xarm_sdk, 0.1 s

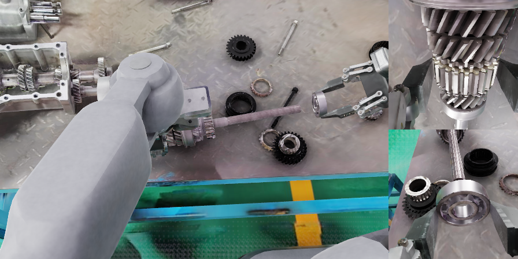R 345 112 81, -6 84 -55, 100 8 0, 52. L 319 449 30, 26 4 -97, -96 -11 -26, 56. Camera 10 389 710, 42 -2 -91, -5 -100 0
right.set_servo_cartesian([344.9, 111.8, 80.9, 179.7, -56.9, 94.6])
right.set_gripper_position(499)
left.set_servo_cartesian([318.8, 448.7, 29.7, -164.8, 0.4, -83.2])
left.set_gripper_position(543)

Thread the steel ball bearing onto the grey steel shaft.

right.set_servo_cartesian([344.7, 115.6, 78.8, 179.9, -56.7, 94.4])
right.set_gripper_position(111)
left.set_servo_cartesian([318.7, 448.5, 29.7, -164.8, 0.4, -83.3])
left.set_gripper_position(153)
